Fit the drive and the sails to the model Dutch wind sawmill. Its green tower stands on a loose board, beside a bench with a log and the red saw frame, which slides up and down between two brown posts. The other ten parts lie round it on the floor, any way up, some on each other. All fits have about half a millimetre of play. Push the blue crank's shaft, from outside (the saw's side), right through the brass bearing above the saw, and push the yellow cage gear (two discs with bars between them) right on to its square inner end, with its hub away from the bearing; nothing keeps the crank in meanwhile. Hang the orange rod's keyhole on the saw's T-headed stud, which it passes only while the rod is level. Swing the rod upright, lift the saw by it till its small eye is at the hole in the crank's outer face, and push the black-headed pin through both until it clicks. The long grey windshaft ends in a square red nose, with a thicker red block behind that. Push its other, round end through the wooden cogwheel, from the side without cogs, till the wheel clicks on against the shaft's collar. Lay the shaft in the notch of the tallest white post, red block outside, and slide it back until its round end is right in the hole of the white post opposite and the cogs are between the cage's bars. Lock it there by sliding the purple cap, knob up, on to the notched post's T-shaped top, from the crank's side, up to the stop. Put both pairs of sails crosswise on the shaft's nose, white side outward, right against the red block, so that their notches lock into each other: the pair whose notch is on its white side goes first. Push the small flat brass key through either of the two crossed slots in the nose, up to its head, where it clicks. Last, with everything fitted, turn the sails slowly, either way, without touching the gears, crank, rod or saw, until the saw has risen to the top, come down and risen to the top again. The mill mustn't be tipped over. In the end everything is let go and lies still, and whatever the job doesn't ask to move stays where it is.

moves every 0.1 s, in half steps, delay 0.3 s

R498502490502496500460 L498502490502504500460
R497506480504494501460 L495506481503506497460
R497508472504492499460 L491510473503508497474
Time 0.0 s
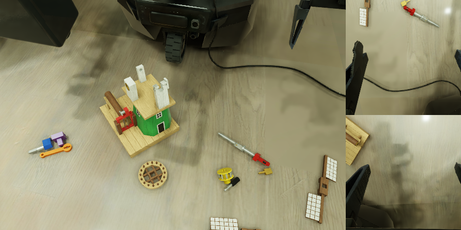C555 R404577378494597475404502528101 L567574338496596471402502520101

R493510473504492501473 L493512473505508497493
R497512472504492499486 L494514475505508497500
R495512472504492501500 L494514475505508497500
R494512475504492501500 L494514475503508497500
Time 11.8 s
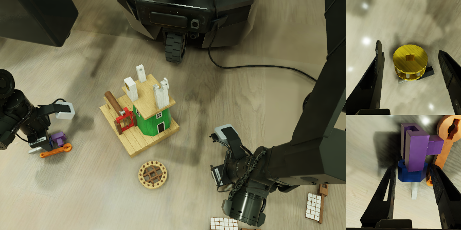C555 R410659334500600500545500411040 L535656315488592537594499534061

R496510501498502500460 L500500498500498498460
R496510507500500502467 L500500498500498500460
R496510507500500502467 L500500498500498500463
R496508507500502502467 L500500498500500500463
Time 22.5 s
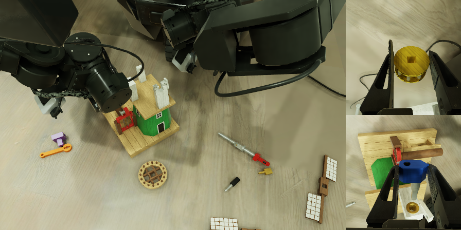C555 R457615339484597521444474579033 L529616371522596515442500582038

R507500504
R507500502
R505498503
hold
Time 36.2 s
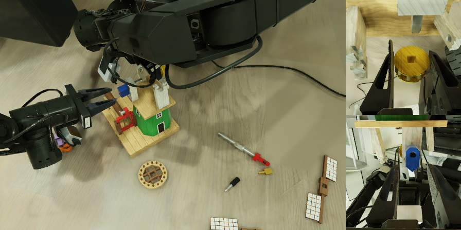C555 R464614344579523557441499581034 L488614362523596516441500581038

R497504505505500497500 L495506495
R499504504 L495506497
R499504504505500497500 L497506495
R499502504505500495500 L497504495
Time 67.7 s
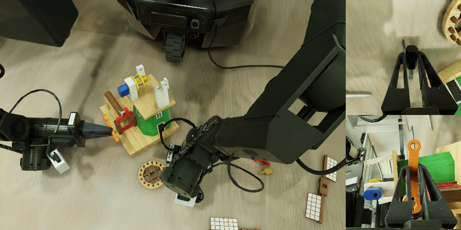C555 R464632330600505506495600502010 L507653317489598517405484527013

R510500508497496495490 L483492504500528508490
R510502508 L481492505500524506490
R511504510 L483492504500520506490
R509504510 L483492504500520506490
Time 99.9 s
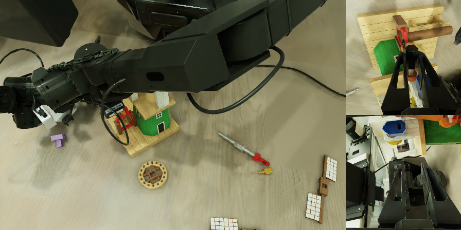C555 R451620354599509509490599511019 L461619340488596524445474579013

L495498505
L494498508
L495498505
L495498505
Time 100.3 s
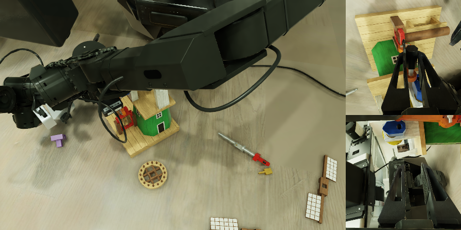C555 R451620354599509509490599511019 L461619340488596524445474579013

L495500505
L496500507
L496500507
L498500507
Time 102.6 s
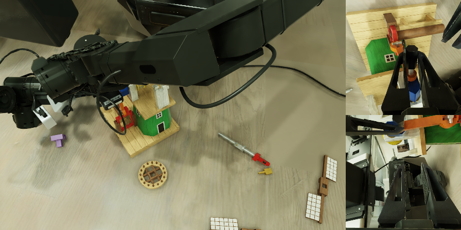C555 R451620354599509509490599511019 L461619344488596524445474579013

L508500500
L509500502
L506500500
L507500502
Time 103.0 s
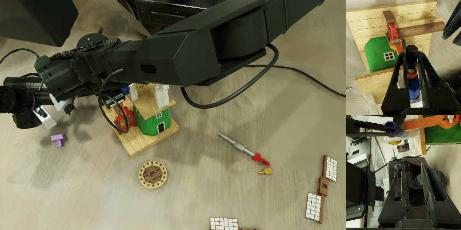C555 R451620354599509509490599511019 L462619345488596524444474579013

L509500504
L509500504
L509500502
L506500500
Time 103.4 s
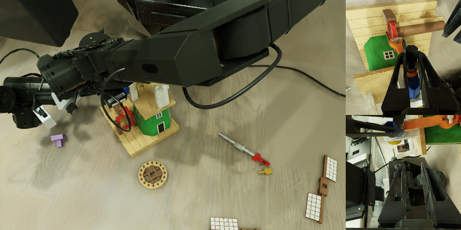C555 R451620354599509509490599511019 L463619346488596524444474579013

L506500500
L509502504
L509502504
L509502502
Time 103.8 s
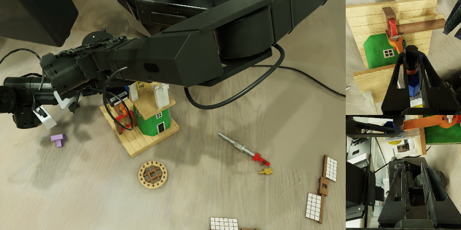C555 R451620354599509509490599511019 L463619346487596523444474579013

L509502504
L507502504
L507502504
L509502502
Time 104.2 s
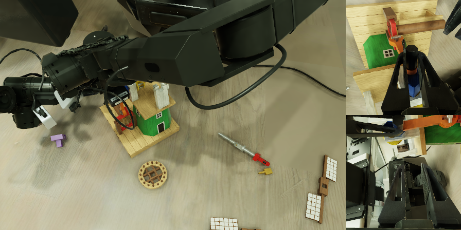C555 R451620354599509509490599511019 L463619346487596523443474578013

L507502502
L500500500500500500490
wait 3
L502502500500500500514
L502502500500500500512
L500500500500500500508
L492500494
L492500494
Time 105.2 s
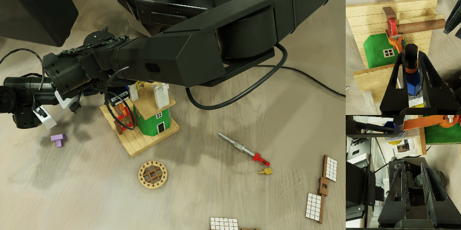C555 R451620354599509509490599511019 L464619347488596524444473579023

L497500497
hold
hold
hold
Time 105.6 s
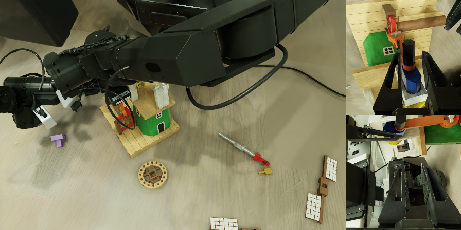C555 R451620354599509509490599511019 L464619346488596524444474579023

hold
L500496498
L500492498
L503482495
L502472493
L500476494
R502502500496500501540 L502478493500496500519
R501504498494498501540 L509476494501494498519
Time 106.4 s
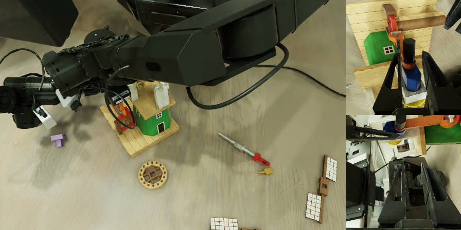C555 R451620354599509509490599511019 L464616346488596523444474579023

R501504498494498501540 L507476494502496500510
R504508491488494503540 L513478493503490497500
R505514486480490503531 L523482492504482493500
R506510484482494502514 L519486493503488495500
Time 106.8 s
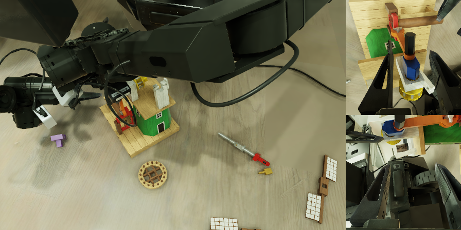C555 R451620354599510510489599510066 L465612344487596524441473577041

R506512484480492503500 L519490493505486495500
R506516484474488504500 L526492496506478492500
R508514482476490504500 L526492496507480494500
R508514482476490504500 L525494494507480494500
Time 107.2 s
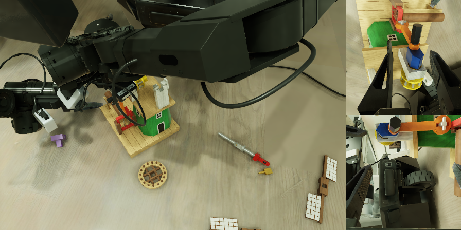C555 R452623352598515515486599495097 L469610343489596525430474567041

R509518479472488505500 L527496493506476492500
R509516477476490504500 L527498493506478492500
R507514480478492501500 L527500493506480492500
R506514482478492503500 L531502490506480492500
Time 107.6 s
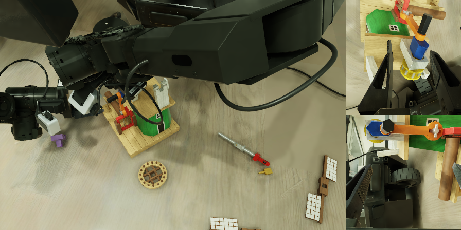C555 R453626350596520520484597481097 L473608342489595527421475555041

R508516483478490503500 L533504492506480492500
R507510488482492502500 L525504492503484495500
R507508488486496501500 L523508494503488497500
R506508490486496501500 L526510496503488497500
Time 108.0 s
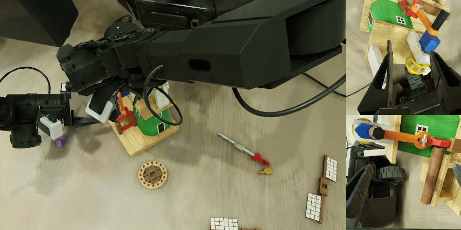C555 R454629347594525523483593466097 L478608341489595530412476542041

R506510490486494501500 L532512494503486495500
R507510488484494502500 L532512494505486497500
R507510486484494502500 L533512494505486497500
R506506490490496501500 L525510494501490498500
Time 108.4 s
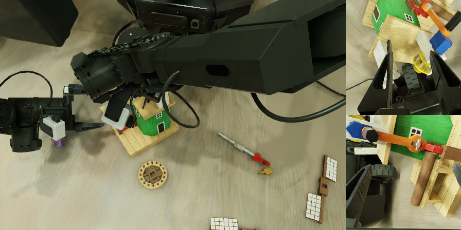C555 R454631345593529524483589458097 L482609340488594531409477533041

R505506488490496501500 L523510494501490498500
R508508490488496503500 L524512496503490497500
R511510487488498503500 L531514492503488497500
R511508487488498501500 L531514492503488497500
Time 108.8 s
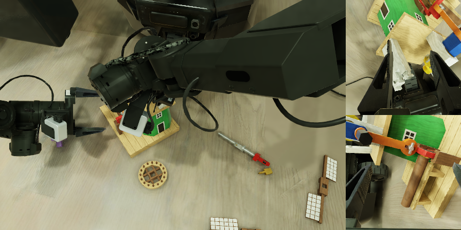C555 R455632343592532524483585450097 L487611339486594532406477526041

R509508487488496501500 L532514494503488497500
R509508485486496501500 L530516495503488497500
R509508487488498501500 L526512496501490498500
R511508487490498501500 L526512496501490498500
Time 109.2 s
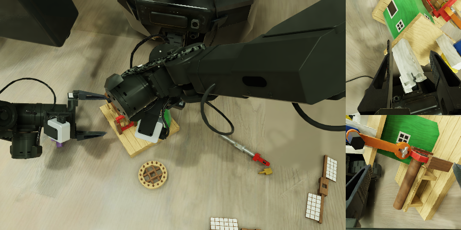C555 R456634342590535524483581444097 L492614338484593533404477518041

R513508484488498503500 L528512495503488497500
R516510482486500503500 L532514494503488495500
R516508482486500501500 L531514492503488497500
R514506482488500501500 L532514494503488497500
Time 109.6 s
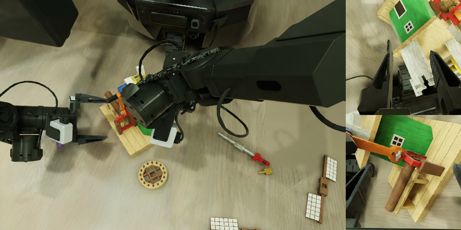C555 R457635339589539523483577438097 L497616337483593534403478511041

R514506482488498501500 L533514492503488497500
R511506485490498501500 L526512496503490497500
R512508483488500501500 L525512494501490498500
R514510482488500503500 L526512496501488498500
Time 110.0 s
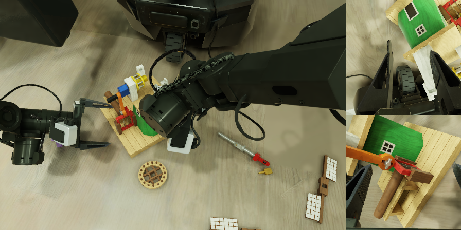C555 R459637336589542520482571432097 L502619336481592535402479503041

R518508483488500503500 L532514494503488497500
R518508483486500501500 L532514494503488497500
R516508482486500501500 L531514492503488495500
R516510483488500501500 L532514494503488497500
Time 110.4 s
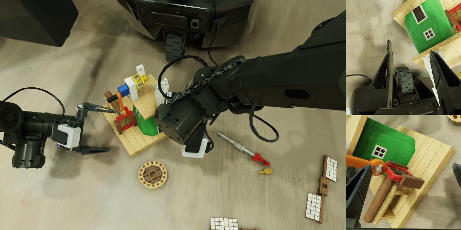C555 R461638333588545517481566427097 L506621335479591535402480495041

R513508486490498501500 L526512496501490498500
R513508486490498502500 L528512495501490498500
R515508484488500503500 L526512496503490497500
R518508481488500501500 L532514494503488495500
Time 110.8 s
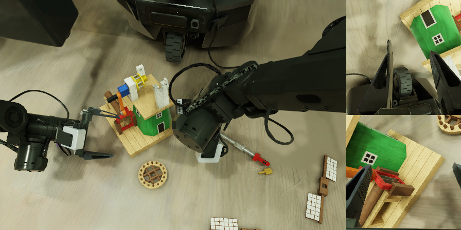C555 R463640330587547514481560422097 L512624334478591535403481488041

R516508483488500501500 L529514493503488497500
R516510483486500503500 L532514494503488497500
R516508483486500503500 L531514492503488497500
R514506488490500501500 L526510496503490497500
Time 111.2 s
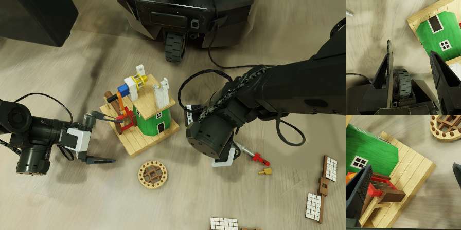C555 R465641326586549511480554418097 L516626333476590536404482481041

R512506491490498502500 L525510494501490498500
R514508490489498505500 L527512493501488498500
R517506485489500505500 L532514494503488495500
R515506488488500503500 L532514494503488497500
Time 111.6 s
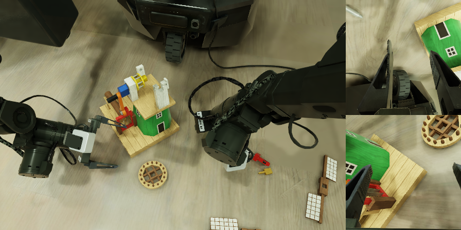C555 R467643324585552508479547415097 L521629332474590536405483474041

R514508490488500503500 L530514495503488497500
R515508492489500505500 L532514496503488495500
R514506497493500504500 L527512499503490497500
R516504496493500504500 L527512499503490497500
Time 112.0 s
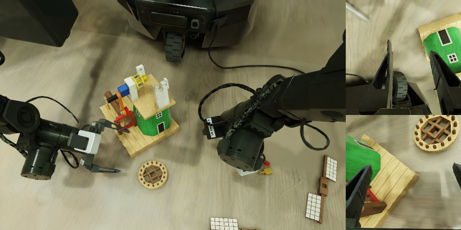C555 R469644321583556503477539411097 L526631330472590535407485466041

R513506495489500505500 L528514497505488497500
R516506496489500505500 L530516497505488497500
R514508499491500506500 L532516496503488497500
R516506498491500506500 L532514496503488497500
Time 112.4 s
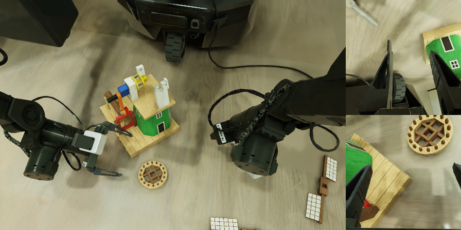C555 R471645319581559499475533409097 L530633329470589535410486459041

R516506496489500505500 L532514496503488495500
R514504499491498504500 L524512498503490495500
R512506499493498504500 L524512498503490497500
R514506497491500504500 L526512498504490499500
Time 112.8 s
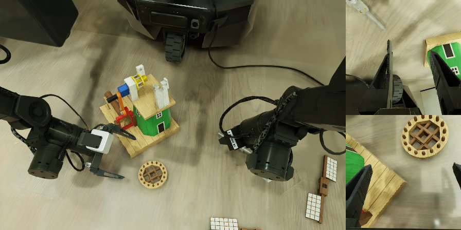C555 R472647318578562495473525407097 L536636328469589534413488451041

R516506496489500507500 L532516496503488497500
R516506498491500506500 L532516496503488497500
R516504498491500504500 L532516494503488497500
R516506496489500505500 L532514494505488497500
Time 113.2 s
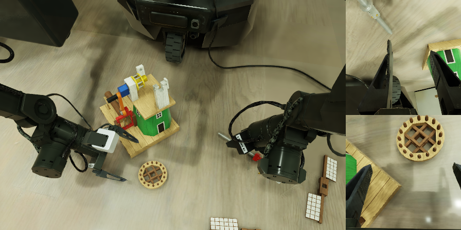C555 R474648317575566491472518406097 L541639328467588534417490445041

R514506499493500504500 L525512494503490497500
R512504499495500503500 L523512494503490495500
R510504498493500504500 L526514496503488497500
R512504497491500504500 L530514495503488497500
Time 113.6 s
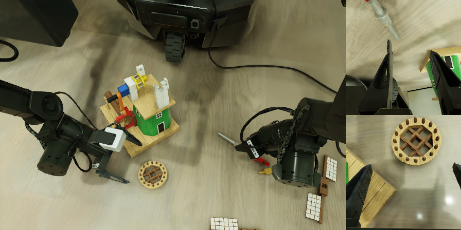C555 R476649316572568487472512405097 L546641327466588534421492439041

R514504499493500504500 L532516494503488497500
R515504500495498503500 L528514495503488497500
R512502499493498504500 L528514495503490497500
R510502498493500504500 L523512494501490498500
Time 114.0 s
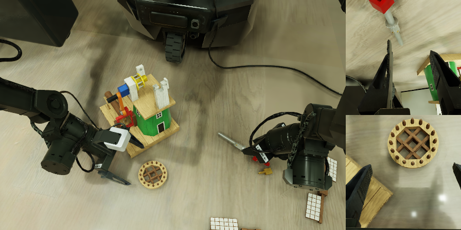C555 R477650315570570483471506405097 L550643326464587533426495433041

R508500498 L517508496501492498500
R509502502 L514506499502494500500
R506502500 L516508496502494500500
R506502500498500500500 L518510498501492498500
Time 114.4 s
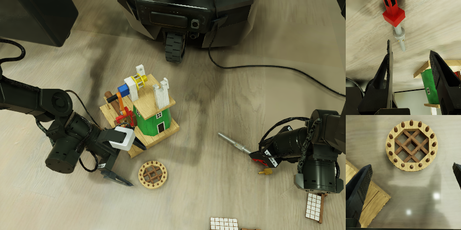C555 R478651314568571481471502404097 L554645325463587532430496429041

R506500499 L518508498501492498500
R506500499496500501500 L516506498501494498500
R506500499 L514506497
R506500499 L512506497502496500500
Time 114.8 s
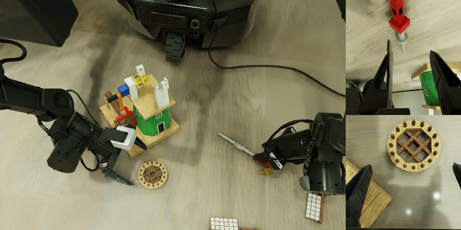C555 R478651315568571481471502404097 L557647325462587531433497426041

R506500500 L512506497502494500500
R504500499499500502500 L512504499503494497500
L510504499
R501500498 L508504498
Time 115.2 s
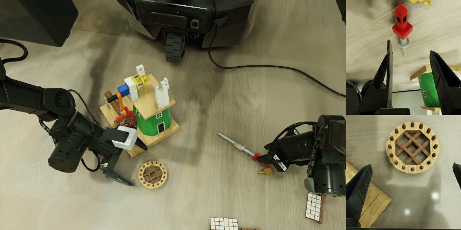C555 R479651315568571481471501404097 L559648324461587531435498424041

L510504499502496500500
L508502500
L510504499502496500500
L508504498
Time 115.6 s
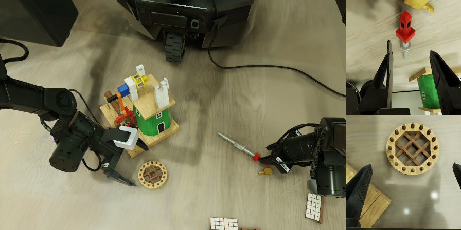C555 R479651314567571480471500404097 L560648324461587531436499423041

L510504499501496498500
L508502500501494498500
L508502500
L510504499
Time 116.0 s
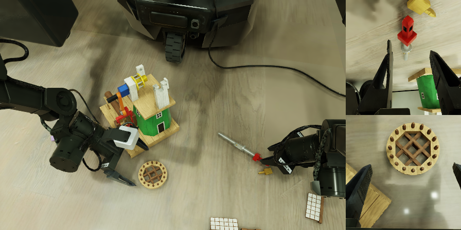C555 R479651314567571480471500404097 L561649323461587531437499422041

L508504500502496500500
L506502499
hold
hold
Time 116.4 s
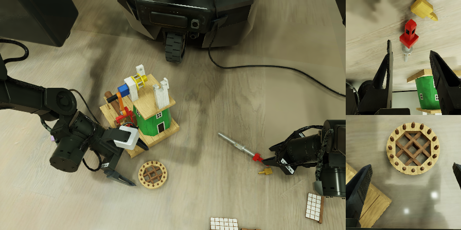C555 R479651314567571480471500404097 L562649323460587530439500421041

hold
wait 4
R504502499 L499504502500500500518
R506504499498500500500 L499506504500500500518
R512510497 L497512511500500500510
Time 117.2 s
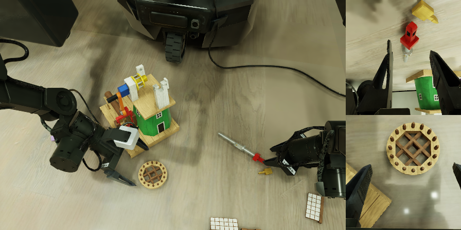C555 R479651314567571480471500404097 L563650323460587530440500420045

R513514495 L495516512
R511512495 L493514512
R511510495 L490514511
R512510497 L490514511
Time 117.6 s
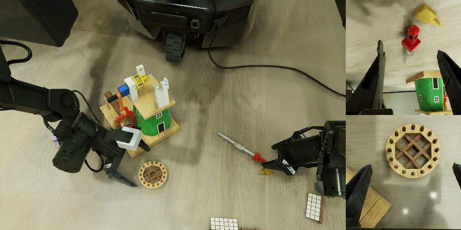C555 R481653313567571479471499404097 L563651324460587530440500420059

R512510497 L492514510
R510512499 L492514510
R508508498 L494508508
R506506499 L491508506
